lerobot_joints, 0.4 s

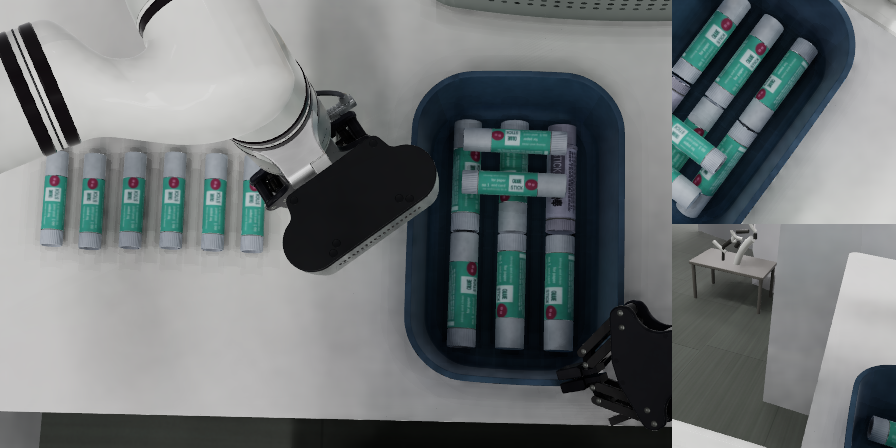R joints 9 98 -115 -68 -81 -74 59, 175 -82 64, -15 81 -57, 95 28 14, 3. L joints -64 -91 142 78 105 75 -97, 321 103 92, 0 -5 -100, -55 83 -5, 28. Camera 140 -2 903, 18 12 -98, 2 -99 -12
{"right_j1.pos": 9.1, "right_j2.pos": 98.2, "right_j3.pos": -114.6, "right_j4.pos": -67.9, "right_j5.pos": -80.9, "right_j6.pos": -74.3, "right_j7.pos": 59.1, "right_grip.pos": 4, "left_j1.pos": -64.3, "left_j2.pos": -91.4, "left_j3.pos": 141.8, "left_j4.pos": 77.6, "left_j5.pos": 105.1, "left_j6.pos": 74.6, "left_j7.pos": -97.2, "left_grip.pos": 45}

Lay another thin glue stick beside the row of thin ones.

{"right_j1.pos": 9.1, "right_j2.pos": 98.2, "right_j3.pos": -114.6, "right_j4.pos": -67.9, "right_j5.pos": -80.9, "right_j6.pos": -74.3, "right_j7.pos": 59.1, "right_grip.pos": 0, "left_j1.pos": -68.8, "left_j2.pos": -97.5, "left_j3.pos": 139.2, "left_j4.pos": 72.4, "left_j5.pos": 105.9, "left_j6.pos": 75.8, "left_j7.pos": -116.5, "left_grip.pos": 45}
